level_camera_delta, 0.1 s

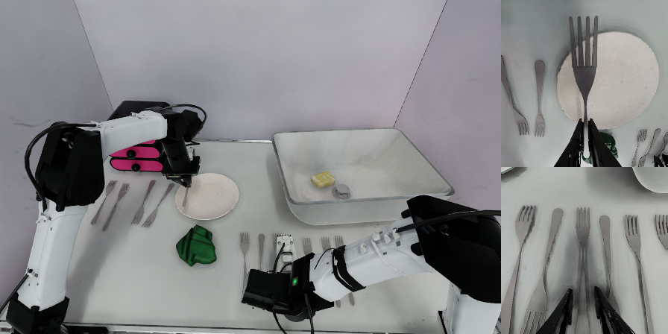R 92 663 328, -1 76 64, 100 -1 2, 26. L -184 595 594, 7 99 11, 100 -7 -1, 5. Camera 677, 1 66 75, 100 -2 0

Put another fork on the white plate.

R498513503499500500499 L536533500497501500495
